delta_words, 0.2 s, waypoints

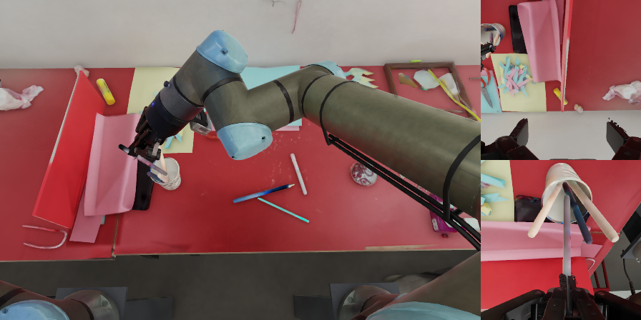R -225 571 274, -67 71 -22, 19 -12 -97, 4. L -407 347 295, -1 89 45, -100 -1 0, 87. Camera 754, 1 91 41, 100 -1 0

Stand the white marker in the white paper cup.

R down 18 tipaway 0 close 4 L open 1
